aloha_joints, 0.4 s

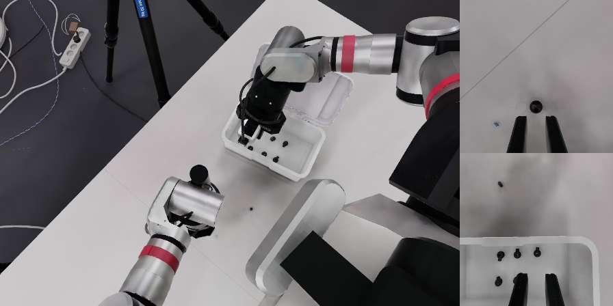R joints -31 -59 32 -86 98 -67 4, 301 -276 123, -7 37 -93, 99 17 0, 18. L joints -66 11 -77 -59 50 66 -32, 281 -23 39, 0 0 -100, 78 -63 0, 18. Camera 151 19 940, 19 -24 -95, -78 -62 0
[-1.153, 0.190, -1.345, -1.031, 0.878, 1.144, -0.564, 0.21, -0.545, -1.036, 0.563, -1.501, 1.715, -1.162, 0.071, 0.20]

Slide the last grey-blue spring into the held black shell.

[-1.144, 0.176, -1.348, -0.987, 0.881, 1.112, -0.534, 0.32, -0.544, -1.038, 0.562, -1.501, 1.713, -1.162, 0.071, 0.20]
